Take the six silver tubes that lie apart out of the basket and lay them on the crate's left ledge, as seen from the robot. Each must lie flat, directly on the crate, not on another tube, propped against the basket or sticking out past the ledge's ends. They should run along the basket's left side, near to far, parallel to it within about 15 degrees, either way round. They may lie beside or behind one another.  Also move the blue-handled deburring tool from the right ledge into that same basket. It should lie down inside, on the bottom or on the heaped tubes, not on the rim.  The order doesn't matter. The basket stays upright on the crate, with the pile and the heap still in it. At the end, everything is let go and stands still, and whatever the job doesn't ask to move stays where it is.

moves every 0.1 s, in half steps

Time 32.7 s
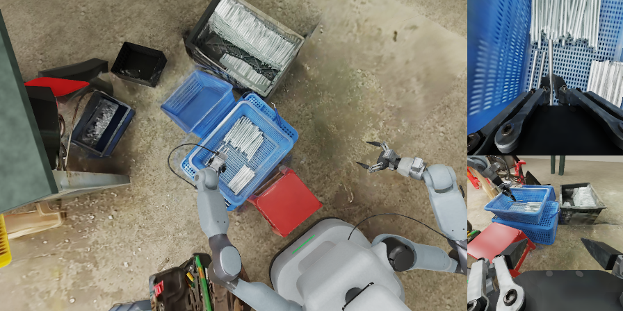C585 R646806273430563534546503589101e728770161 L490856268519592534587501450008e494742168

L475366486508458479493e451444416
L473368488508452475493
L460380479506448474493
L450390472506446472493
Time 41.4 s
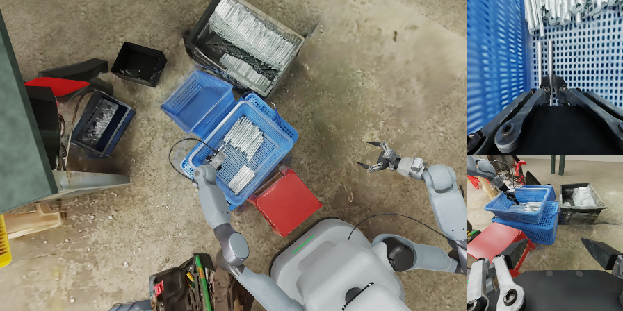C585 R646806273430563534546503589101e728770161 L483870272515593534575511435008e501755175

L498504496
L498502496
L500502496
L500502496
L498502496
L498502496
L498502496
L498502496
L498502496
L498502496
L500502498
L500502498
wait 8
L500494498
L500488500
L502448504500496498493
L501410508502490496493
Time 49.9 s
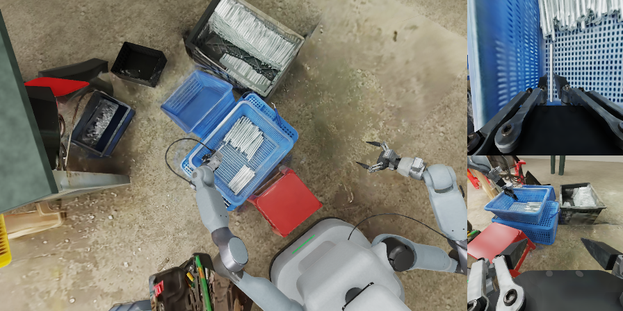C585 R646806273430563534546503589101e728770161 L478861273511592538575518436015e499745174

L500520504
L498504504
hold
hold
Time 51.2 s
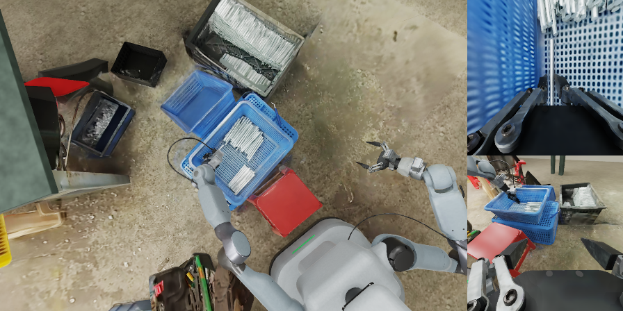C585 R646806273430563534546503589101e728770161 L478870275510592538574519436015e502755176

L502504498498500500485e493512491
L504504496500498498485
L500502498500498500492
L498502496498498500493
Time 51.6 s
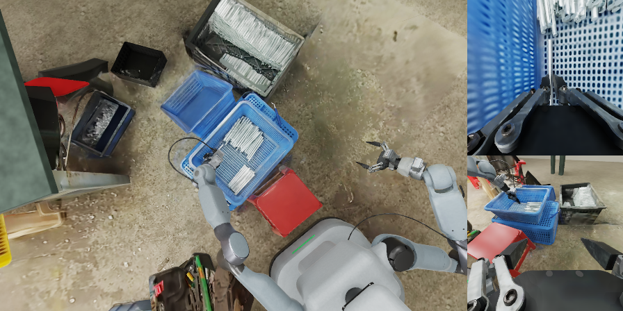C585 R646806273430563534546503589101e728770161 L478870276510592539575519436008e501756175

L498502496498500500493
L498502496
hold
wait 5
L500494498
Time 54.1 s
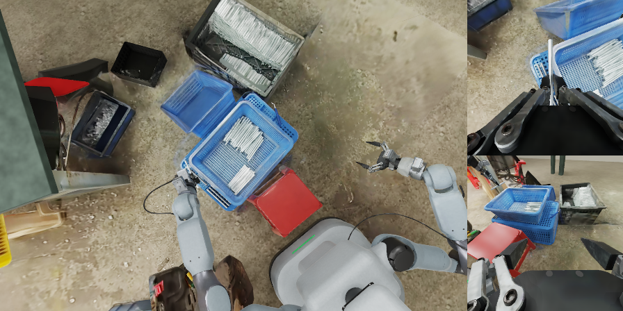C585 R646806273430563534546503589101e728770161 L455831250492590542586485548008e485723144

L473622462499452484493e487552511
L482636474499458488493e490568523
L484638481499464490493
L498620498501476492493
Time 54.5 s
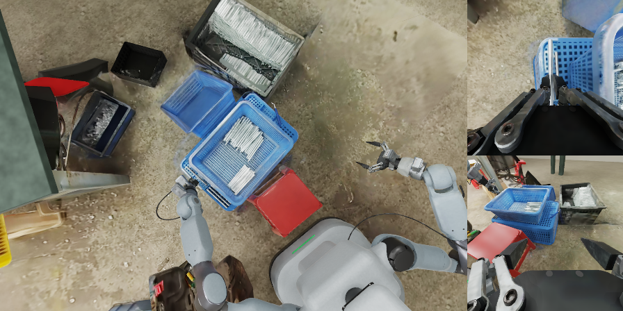C585 R646806273430563534546503589101e728770161 L452858246489591540567477570008e483736147

L500602502498484496493
L503564508500490498493e496568504
L501536506e493554489
L499514508
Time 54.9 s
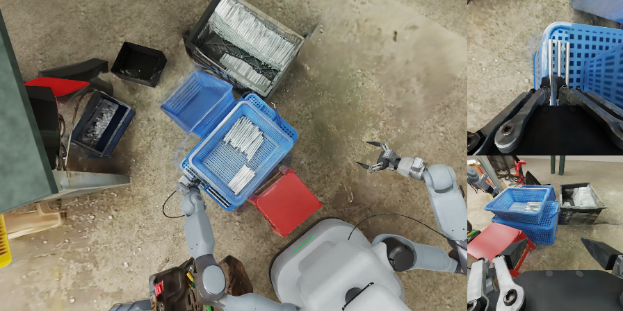C585 R646806273430563534546503589101e728770161 L452870247488591539563477574008e483748148

L500506506
L498500504500498500514
L500498504500500500508
L502498502500500500505e497510490
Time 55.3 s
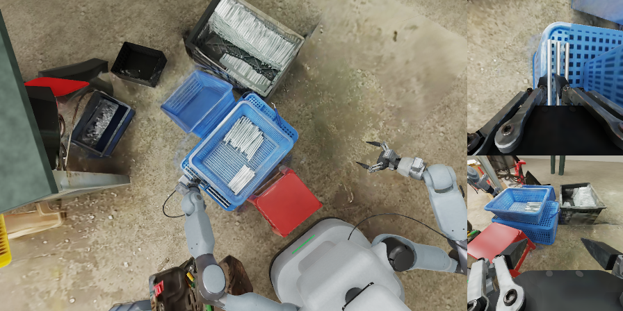C585 R646806273430563534546503589101e728770161 L452871247488591539563477574015e483749149

Le495510490
hold
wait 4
L498494500
L498490498
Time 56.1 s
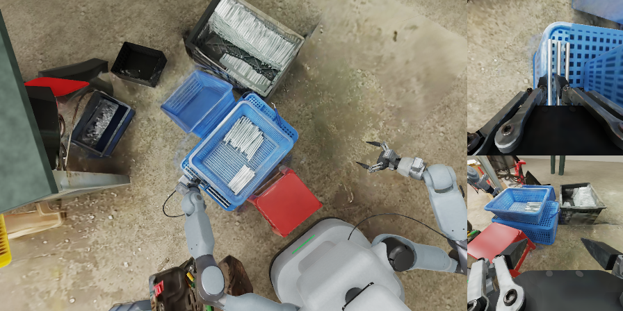C585 R646806273430563534546503589101e728770161 L452871247488592538563477574015e482750146

L497462490
L495436484
L503408466e478452426
L515394445e476446402
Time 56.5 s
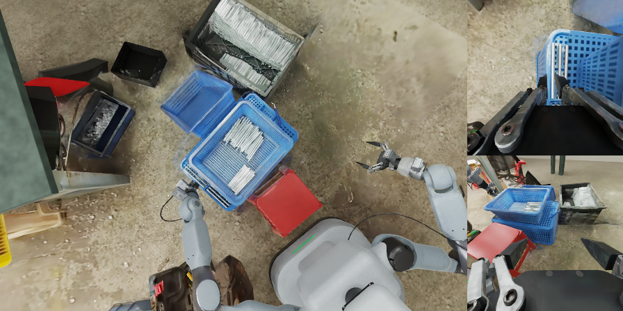C585 R646806273430563534546503589101e728770161 L451857239487592537562478575015e479743136

L531394436
L542398431
L547408422
L545414415
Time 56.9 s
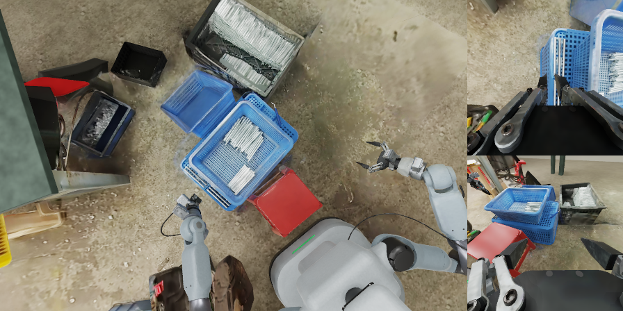C585 R646806273430563534546503589101e728770161 L458838223487592538562477575015e477733114

L545428423
L542438431
L532458452
L520472472
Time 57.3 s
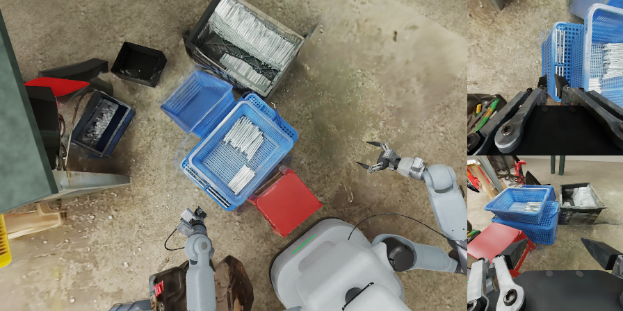C585 R646806273430563534546503589101e728770161 L464827210488592538562477575015e479730097

L511488489
L502494498
hold
hold
hold
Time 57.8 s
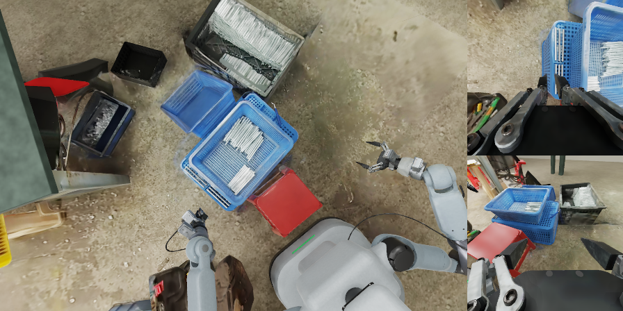C585 R646806273430563534546503589101e728770162 L465826209488591539563477574015e479730095

R492504505498502500460
R481510512496504500460
R460518523492508497460e512472543
R445524532490512497462e515466561
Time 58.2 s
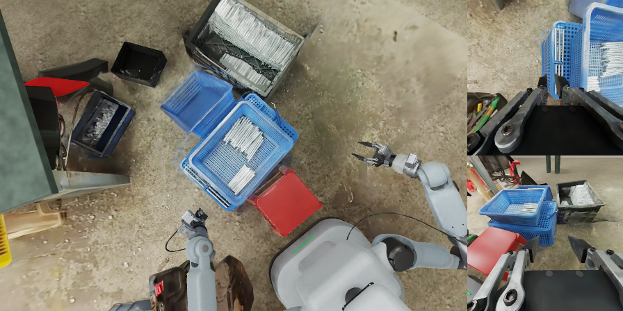C585 R641809278432564536551506586053e730767168 L465826209488591539563477574015e479730095

R439534529488512495474
R439534531486514495487
R437532533488512497500e508444595
R441538531488512495500
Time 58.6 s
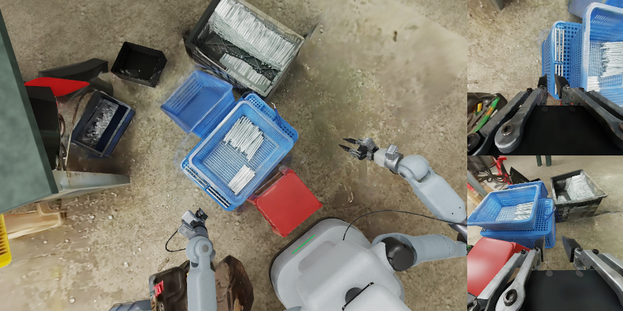C585 R628815285438569537560512579034e731759187 L465826209488591539563477574015e479730095

R439540537486514495500
R434538543486516495500e478466621
R426544550484518495500e462454637
R421554554483520493500
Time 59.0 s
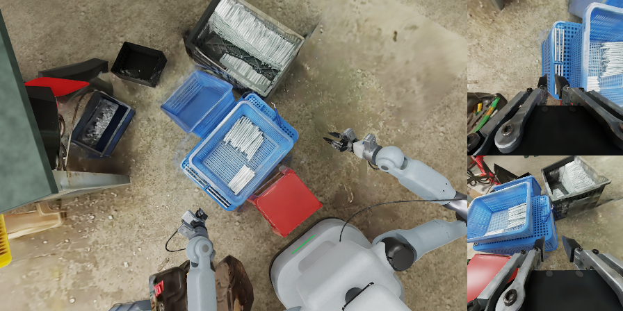C585 R615821293444574537569518570034e727754209 L465826209488591539563477574015e479730095

R415560561483520493500
R412562567483522493500
R414564571485524493500
R414568573485522493500
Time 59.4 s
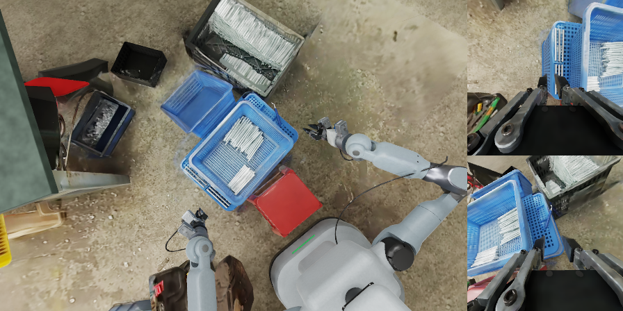C585 R592835306453581535581524553034e704747242 L465826209488591539563477574015e479730095

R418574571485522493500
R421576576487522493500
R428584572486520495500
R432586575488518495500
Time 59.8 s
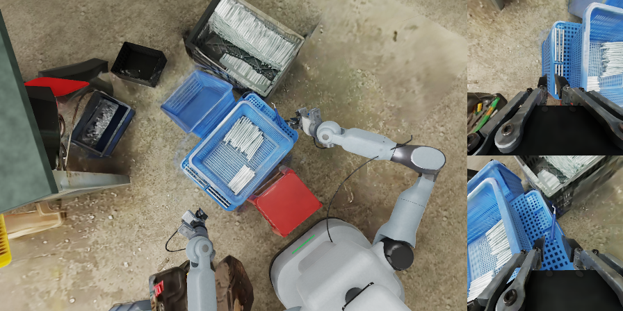C585 R576848316460586531588526540034e679746259 L465826209488591539563477574015e479730095

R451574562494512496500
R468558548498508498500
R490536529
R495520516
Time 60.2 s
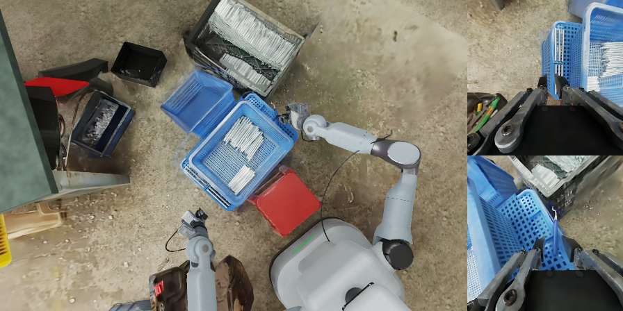C585 R567861325464588530590525534034e663751264 L465826209488591539563477574015e479730095

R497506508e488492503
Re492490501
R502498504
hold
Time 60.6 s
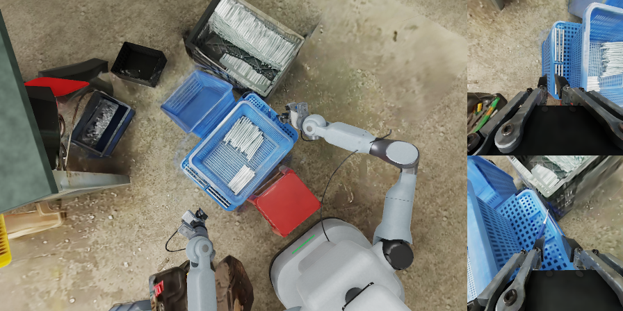C585 R567861325464588530591526534034e662751264 L465826209488591539563477574015e479730095

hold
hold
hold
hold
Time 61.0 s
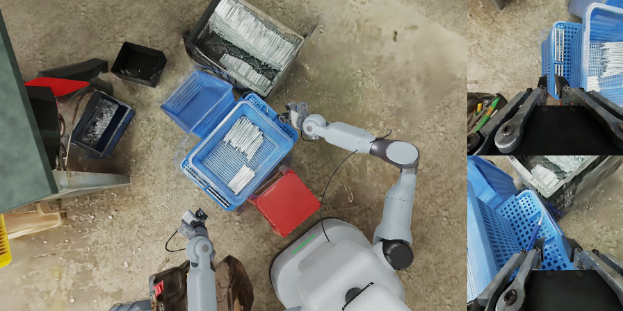C585 R567861326464588531591526534034e661751264 L465826209488591539563477574015e479730095

hold
R494502501496504502500
R488502501492506505500
R474508500479514510500
R464512501469522513500
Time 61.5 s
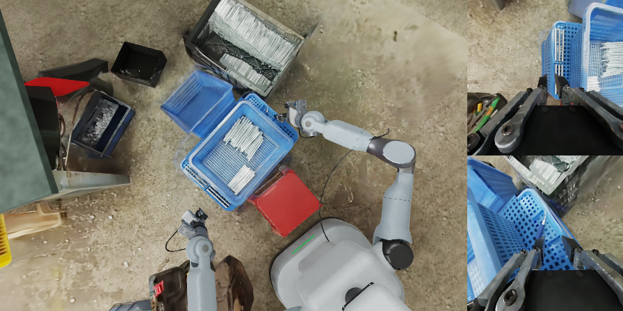C585 R564862325461589525591533526034e659752265 L465826209488591539563477574015e479730095

R461510509469522513500
R467512511471522514500
R477512510479518508500
R485510507486514505500
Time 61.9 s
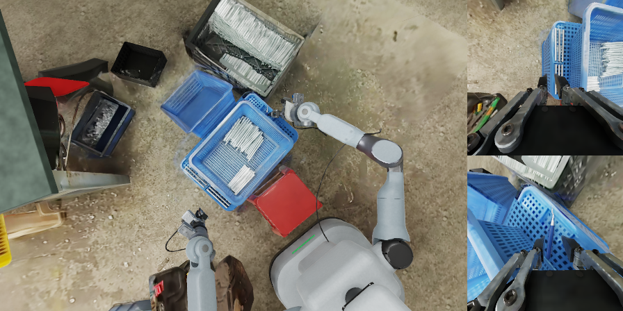C585 R555863325456589512590544503034e651757265 L465826209488591539563477574015e479730095

R490504503490508505500e496538496
R492504501492506503500
R496504500
R496502498
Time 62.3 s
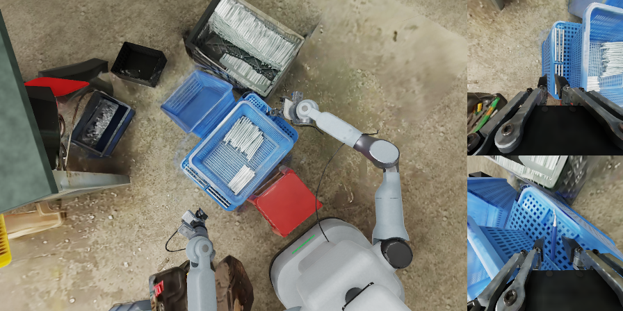C585 R553863326454588510589546498034e650762265 L465826209488591539563477574015e479730095

R502502496
R502502496
R500502496
R500502496
R500502496
R500502496
R500502496
R500502496
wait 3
R496510498500498502490
R494518498500498502490
R494526501500498500494
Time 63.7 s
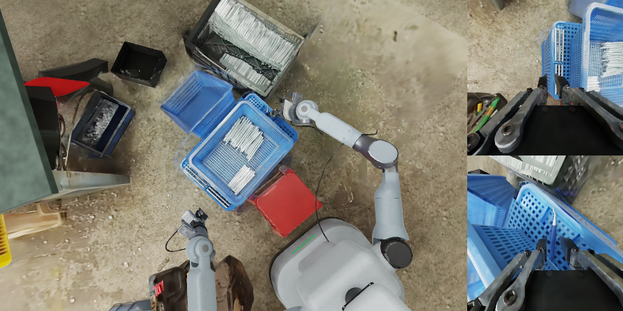C585 R552866325453588509588547499026e649763265 L465826209488591539563477574015e479730095

R490528503
R494526505e484528495
R496522506e488528495
R496512504
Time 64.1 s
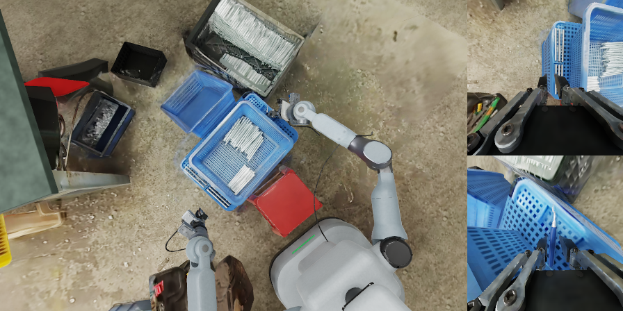C585 R551870325454588509588547499025e646768264 L465826209488591539563477574015e479730095

R496508504
R498506504500500500492
R498506502500500500492
R500506500500500500493
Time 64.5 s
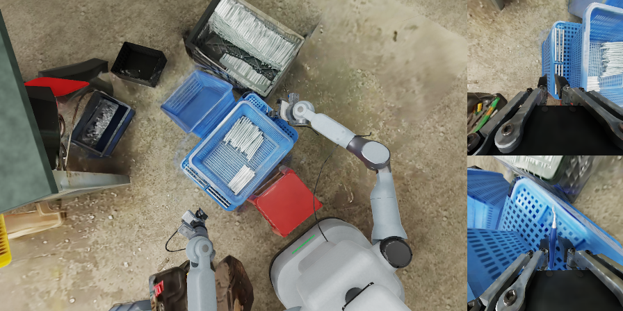C585 R551871326454588509588547499018e645768264 L465826209488591539563477574015e479730095

R500504500
R500504500500500500482
R498502500500500500483
R500502502500500498488
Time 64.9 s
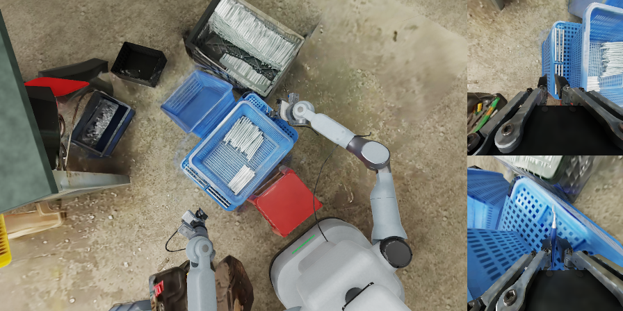C585 R550872326453588509588547499012e645769264 L465826209488591539563477574015e479730095

R500502502500500498488
R500502500502500500488e504508498
Re506508499
hold
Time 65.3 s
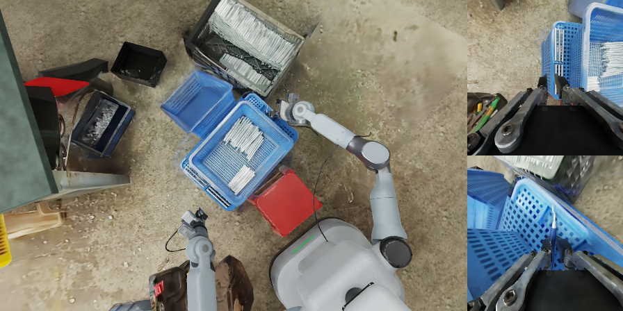C585 R550872326453588509588547499012e645769264 L465826209488591539563477574015e479730095

hold
hold
R504494500
R506488502
R515450511506496497490
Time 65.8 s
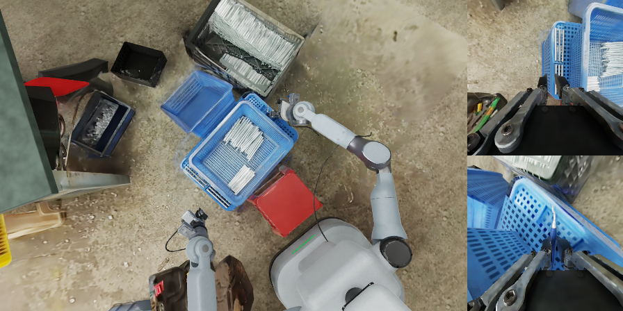C585 R552870326455589509589545500012e647768264 L465826209488591539563477574015e479730095

R523414518512492497490
R524380522520486498490
R527372516525482494490
R519364510529480494490
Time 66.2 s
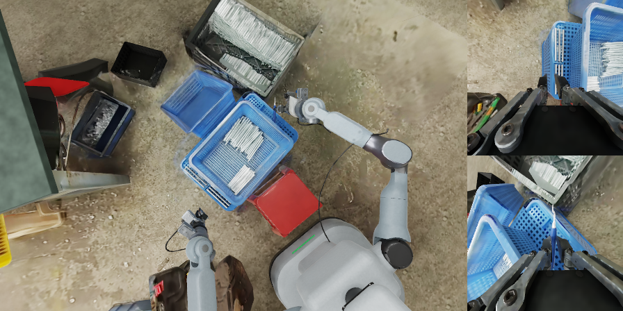C585 R560848331458589519590540515012e658757264 L465826209488591539563477574015e479730095

R512362503529478494490
R492368479523482494490
R471372459519486494490
R432412430508490495490e480458504
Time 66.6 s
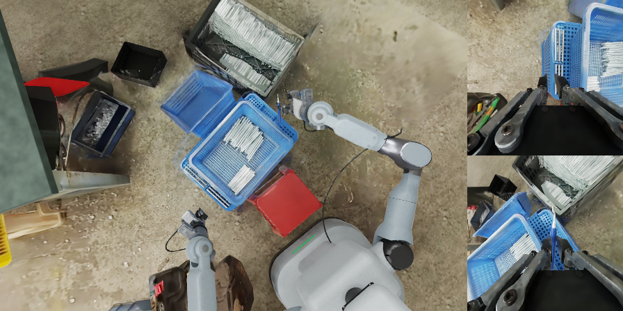C585 R559825326461588527590531530012e664747264 L465826209488591539563477574015e479730095

R409450414498496498490e449474510
R400494403492496495490
R403512410490496495490
R403528414488496497490
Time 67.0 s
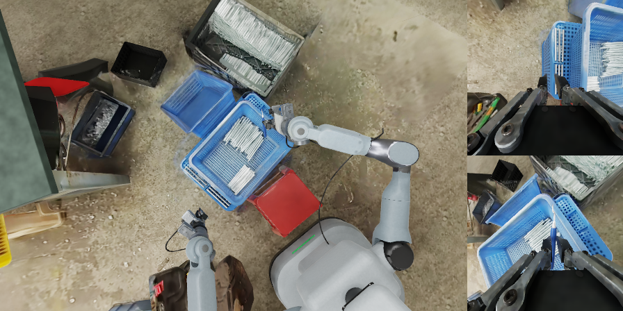C585 R539824306463591521590530531012e650746265 L465826209488591539563477574015e479730095

R408536420488498497490e417540503
R412544422488500497490e418552499
R406548418486498499490
R410552420486498497490
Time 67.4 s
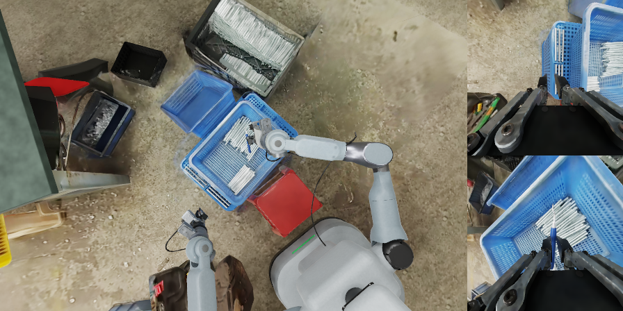C585 R523832291465593513591530530012e635753265 L465826209488591539563477574015e479730095

R414554427488498497490
R418562429488498497490e414560473
R421570433488498497490e415568465
R429586436486498497490
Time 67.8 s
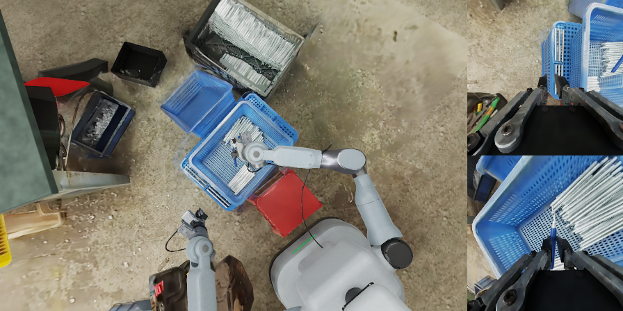C585 R503847272468595503590530530012e615764259 L465826209488591539563477574015e479730095

R438594447490498497490
R460594471494500500490
R479590486496500500490
R496562504
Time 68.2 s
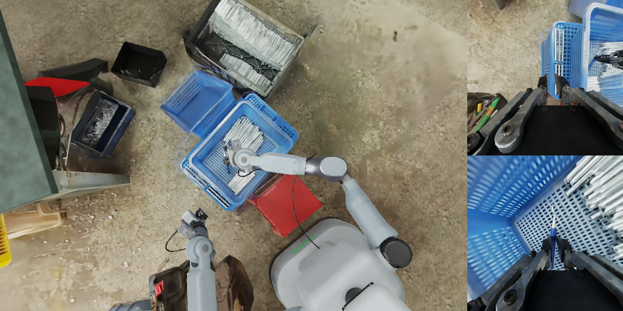C585 R496865265468595498590531530012e604773252 L465826209488591539563477574015e479730095

R498538504
R498516506e495516492
R498510504
hold
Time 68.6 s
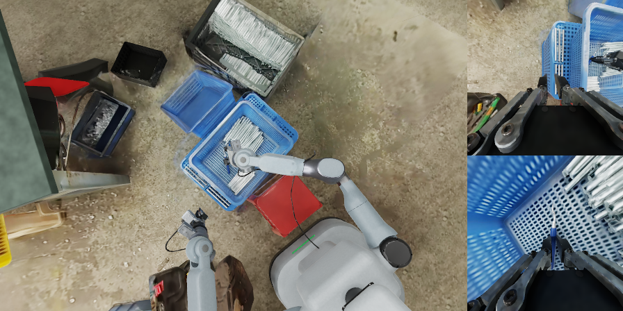C585 R496869265469595498590530530012e603776251 L465826209488591539563477574015e479730095

R496498502
R496496502
R496496502
R498496502
R498496502
R498496502
R498496504
R498496504
R498498502
R498498502
R498498502
R498498504
R498498502
hold
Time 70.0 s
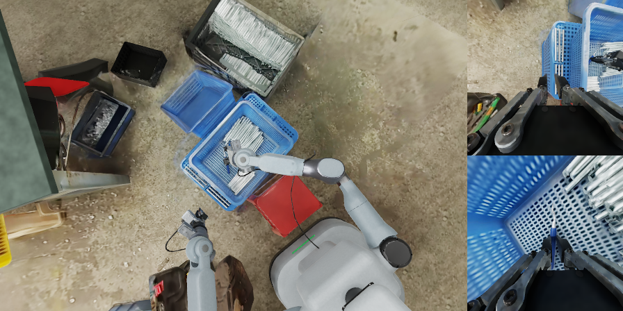C585 R496869265469595498590530530012e603776251 L465826209488591539563477574015e479730095

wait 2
R498496502500500500514
R498494502500500500514
R500492500500500500512
R504490500
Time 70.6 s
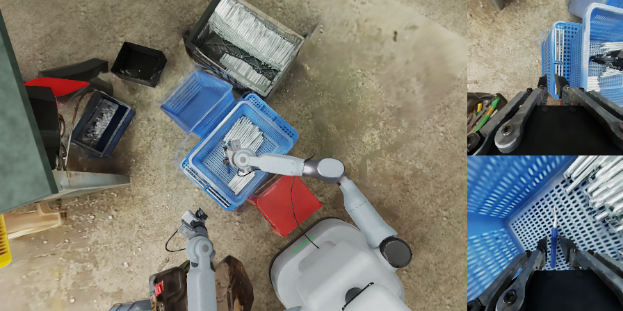C585 R495868265469595498590531530025e604775251 L465826209488591539563477574015e479730095

R512464499
R518438501
R526404500504500502500
R535384495
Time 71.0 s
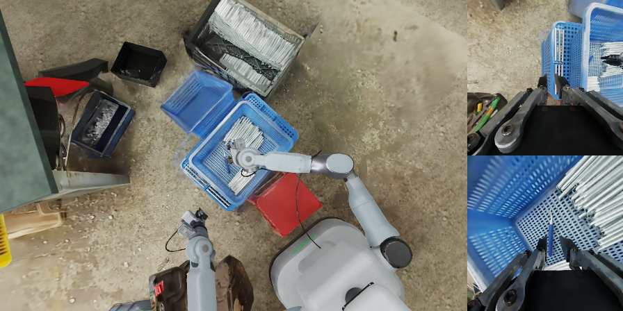C585 R501854266469595499591530529025e611770256 L465826209488591539563477574015e479730095

R539376489506500502500
R541376489510500503500
R539392487510498505500
R537404489510500505500
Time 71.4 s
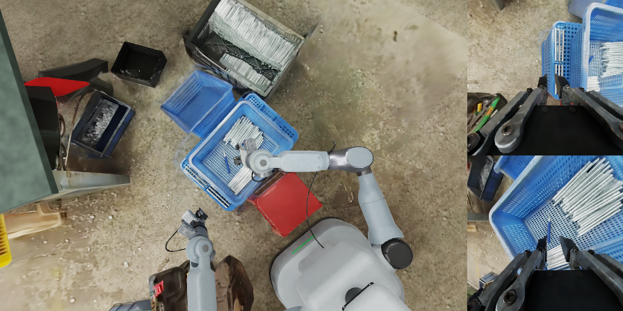C585 R508833266467594505591530530025e621761262 L465826209488591539563477574015e479730095

R529436490506500502500
R517458491
R510484497
R504494500
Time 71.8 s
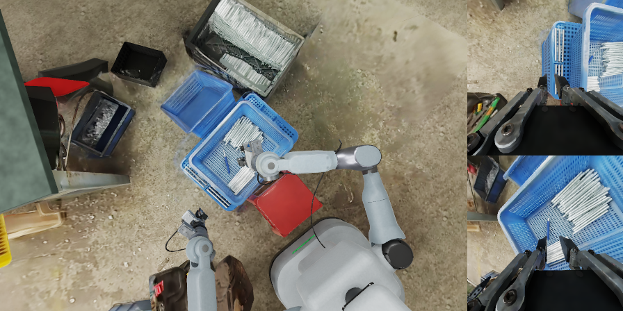C585 R513824264466594507590531530025e626757263 L465826209488591539563477574015e479730095

hold
hold
hold
hold
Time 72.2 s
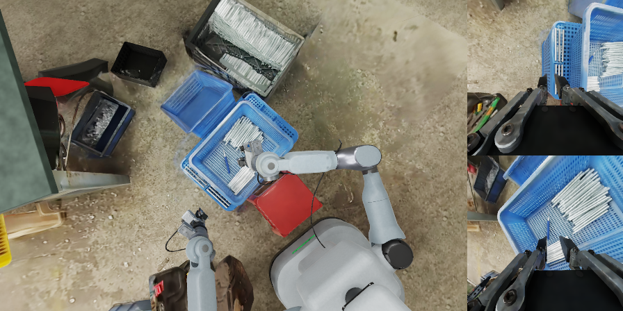C585 R513824264466594507590530530025e626757263 L465826209488591539563477574015e479730095

hold
hold
hold
hold
